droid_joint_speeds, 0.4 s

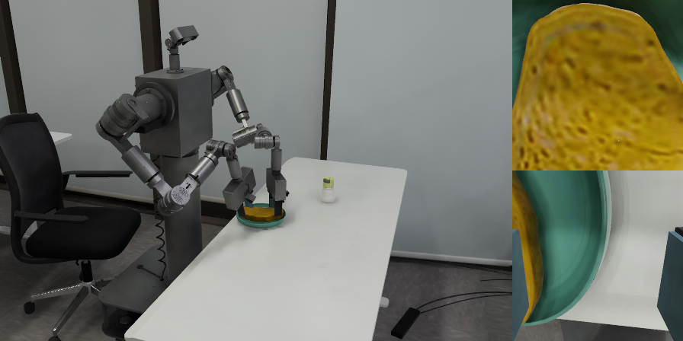R joints 133 -93 25 96 42 -93 -93, 317 -76 92, 6 35 -93, -15 -92 -36, 45. L joints -125 -114 153 -59 -21 95 -98, 392 65 47, 0 0 -100, 54 -84 0, 77. Camera 951 -1673 877, -33 88 -34, 94 35 0

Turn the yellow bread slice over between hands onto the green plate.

[-0.50, 0.37, 0.41, 0.42, 0.05, 0.88, -0.45, 0.32, 0.07, 0.01, 0.04, 0.10, 0.04, -0.14, 0.04, 0.07]
